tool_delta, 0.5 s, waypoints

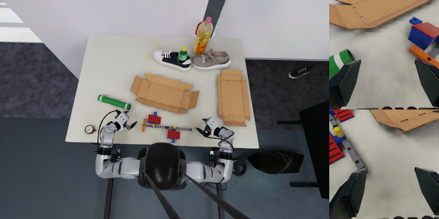R 228 943 233, -66 55 51, 63 5 77, 64. L -180 941 273, 60 52 61, 67 9 -74, 76. Camera 1000, 2 95 33, 100 -2 0

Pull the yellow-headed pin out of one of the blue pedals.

R537459530515503490492 L510511510483495511499
